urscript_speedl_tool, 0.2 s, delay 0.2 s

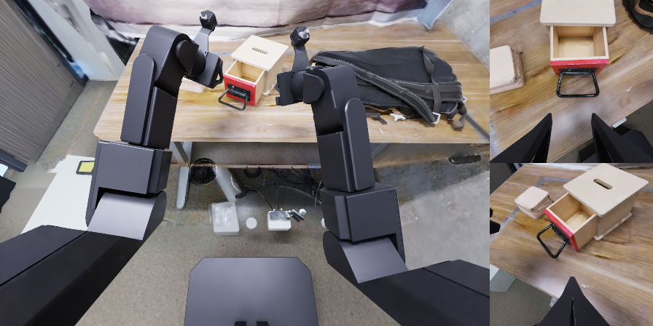R 84 337 414, -39 59 71, 91 13 40, 0. L -84 339 458, 31 77 56, 87 1 -49, 42. Base. Camera 509, 0 87 50, 100 0 0

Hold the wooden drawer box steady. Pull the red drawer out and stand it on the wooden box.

speedl(in_tool([0.000, 0.000, 0.000, 0.00, 0.00, 0.00]), a=5) # right
rq_move(255) # right
speedl(in_tool([0.000, 0.000, 0.000, 0.00, 0.00, 0.00]), a=5) # left
rq_move(149) # left
set_base([0.049, -0.012, 0.00])
